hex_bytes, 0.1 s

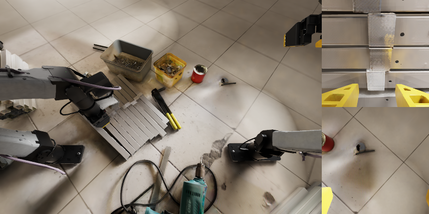R 438 235 351, 1 87 49, 100 -1 -1, 94. L -249 511 211, -2 100 -2, 73 0 -68, 36. Camera 552, 2 88 47, 100 -2 0

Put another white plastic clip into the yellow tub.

80080080080080080000081180280B7FE80E7FF9C6
